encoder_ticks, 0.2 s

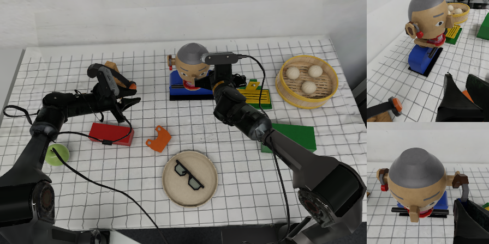R joints 36 101 -83 -53 38 67, 464 -97 251, 84 1 -54, 2 -100 1, 8. L joints 6 95 -70 -69 60 109, 405 157 227, 43 -76 -49, -90 -42 -13, 24. Camera 4 3 857, 44 1 -90, -3 -100 -3
2463,3194,1104,1440,2477,2808,8,2115,3134,1255,1260,2734,3292,24

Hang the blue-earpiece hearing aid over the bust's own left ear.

2440,3226,1050,1475,2473,2766,3,2115,3134,1255,1260,2734,3292,23
